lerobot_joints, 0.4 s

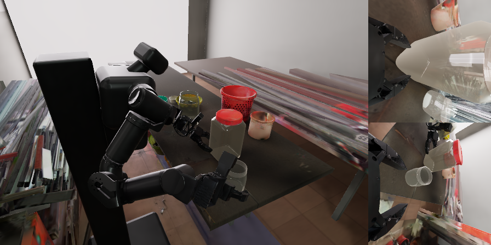R joints 35 -7 -58 -138 -5 40 74, 265 -436 139, 75 31 -58, 38 -92 -1, 103. L joints -1 18 -33 -120 7 45 -12, 423 -66 29, 58 -64 -50, -74 -67 1, 91. Camera -174 -873 762, 38 78 -50, 90 -43 1
{"right_j1.pos": 34.8, "right_j2.pos": -7.2, "right_j3.pos": -58.3, "right_j4.pos": -138.4, "right_j5.pos": -5.0, "right_j6.pos": 39.9, "right_j7.pos": 73.5, "right_grip.pos": 100, "left_j1.pos": -0.8, "left_j2.pos": 17.6, "left_j3.pos": -33.2, "left_j4.pos": -120.3, "left_j5.pos": 6.7, "left_j6.pos": 45.4, "left_j7.pos": -11.8, "left_grip.pos": 88}

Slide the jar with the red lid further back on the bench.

{"right_j1.pos": 34.8, "right_j2.pos": -7.2, "right_j3.pos": -58.3, "right_j4.pos": -138.4, "right_j5.pos": -5.0, "right_j6.pos": 39.9, "right_j7.pos": 73.5, "right_grip.pos": 100, "left_j1.pos": 1.1, "left_j2.pos": 21.6, "left_j3.pos": -31.3, "left_j4.pos": -127.4, "left_j5.pos": 9.9, "left_j6.pos": 48.0, "left_j7.pos": -10.6, "left_grip.pos": 87}
